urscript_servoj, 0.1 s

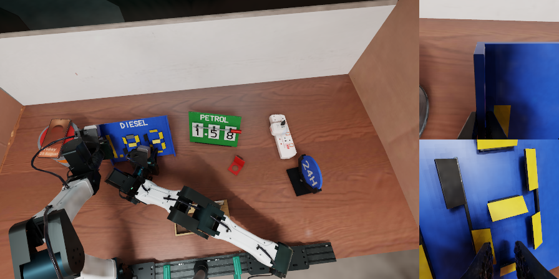R joints 60 153 119 -18 72 46, 430 154 60, 91 -33 -24, -31 -94 9, 18. L joints 11 98 50 19 9 4, 468 332 126, 87 4 -50, 4 -100 0, 5. Camera 49 -50 878, 45 -3 -89, -10 -99 -2
servoj([1.0400, 2.6786, 2.0783, -0.3090, 1.2566, 0.7961]) # right
rq_move(206) # right
servoj([0.1915, 1.7170, 0.8654, 0.3276, 0.1562, 0.0721]) # left
rq_move(242) # left

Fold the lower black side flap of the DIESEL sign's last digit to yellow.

servoj([1.0796, 2.6340, 2.0559, -0.4449, 1.2822, 0.9088]) # right
rq_move(207) # right
rq_move(251) # left
